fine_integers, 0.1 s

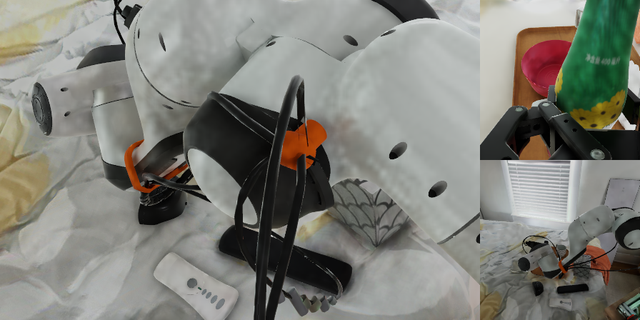R 592 458 106, 64 -53 -55, -66 -75 -5, 64. Camera -122 205 862, 57 23 -79, 13 -97 -18
59239,45761,10555,23637,-9213,12936,6428

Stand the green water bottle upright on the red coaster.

59054,46415,9976,23569,-8849,13162,2536
